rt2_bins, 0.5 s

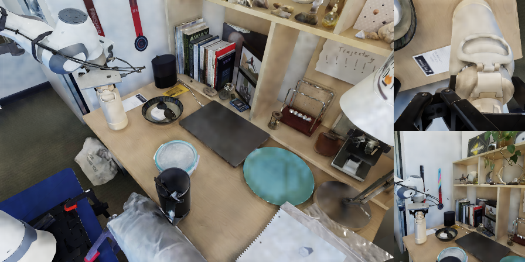R 462 356 226, 13 37 -92, -94 33 1, 68. Camera 273 -454 744, 44 53 -72, 77 -64 0

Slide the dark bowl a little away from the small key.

0 129 127 128 127 129 128 0
